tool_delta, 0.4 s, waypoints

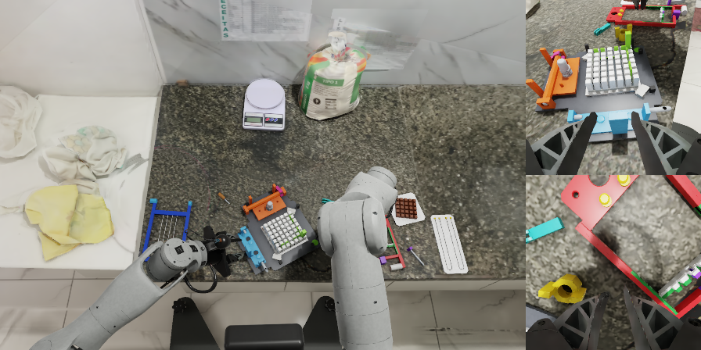R 300 1170 447, -1 100 0, 82 1 -57, 21. L -44 1125 367, 65 66 37, 43 7 -90, 40. Camera 1236, 2 88 47, 100 -2 0

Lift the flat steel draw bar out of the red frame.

R511552501502499552499 L602485436496503542495
